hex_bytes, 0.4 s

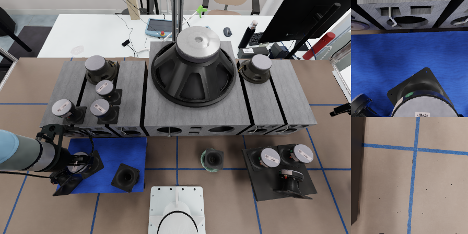R 817 624 284, 3 100 0, 100 -3 7, 88. L -364 571 49, -1 100 0, 100 1 4, 82. Camera 811, 1 92 39, 100 -1 0

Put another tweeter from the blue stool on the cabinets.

800800800800800800000AFD78E5347ED80E453872
